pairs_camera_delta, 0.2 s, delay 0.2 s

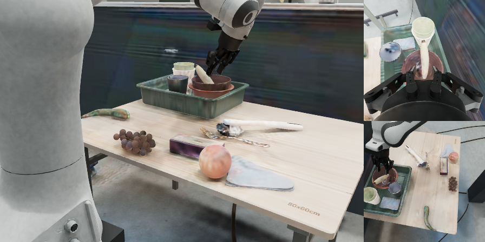R 118 -178 1154, -32 69 65, 74 -24 62, 47. Camera 363, 0 -94 -35

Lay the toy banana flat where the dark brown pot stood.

position x=-4 y=-2 z=+5 rotation rx=+1.2 ry=-1.8 rz=+2.2 grip=-1
